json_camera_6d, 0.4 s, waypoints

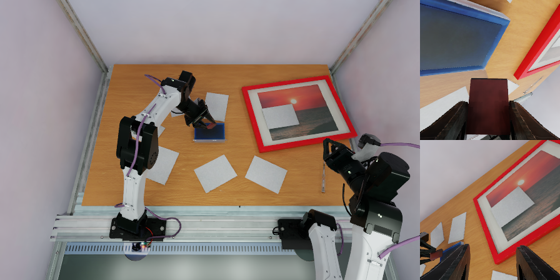R 365 14 668, -10 -63 77, 81 40 43, 37. L -2 -66 897, 65 46 61, 73 -61 -32, 31. Camera 891, 1 -41 -91
{"right": {"position": [0.365, 0.014, 0.668], "rotation": [0.583, -0.663, -0.469, 0.806, 0.403, 0.433], "gripper": 0.037}, "left": {"position": [-0.002, -0.066, 0.897], "rotation": [-0.225, -0.648, 0.728, 0.728, -0.608, -0.317], "gripper": 0.031}}

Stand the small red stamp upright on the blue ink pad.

{"right": {"position": [0.365, 0.015, 0.668], "rotation": [0.582, -0.662, -0.473, 0.808, 0.404, 0.429], "gripper": 0.036}, "left": {"position": [0.000, -0.082, 0.877], "rotation": [-0.533, -0.423, 0.732, 0.590, -0.807, -0.037], "gripper": 0.025}}
